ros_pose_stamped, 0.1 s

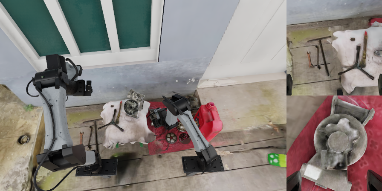R 379 -88 -246, 52 26 -81, 44 -90 -1, 76. L 281 320 308, 47 -2 -88, -2 -100 2, 98. Camera -154 36 900, 56 -1 -83, -3 -100 -1
right_pose: {position: {x: 0.3789, y: -0.0883, z: -0.2458}, orientation: {x: -0.927, y: -0.214, z: -0.299, w: 0.072}}
right_gripper: {position: 0.0758}
left_pose: {position: {x: 0.2814, y: 0.3202, z: 0.3077}, orientation: {x: 0.970, y: -0.006, z: 0.242, w: 0.009}}
left_gripper: {position: 0.0982}

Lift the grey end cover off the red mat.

right_pose: {position: {x: 0.3850, y: -0.0862, z: -0.2605}, orientation: {x: -0.930, y: -0.212, z: -0.291, w: 0.077}}
right_gripper: {position: 0.0753}
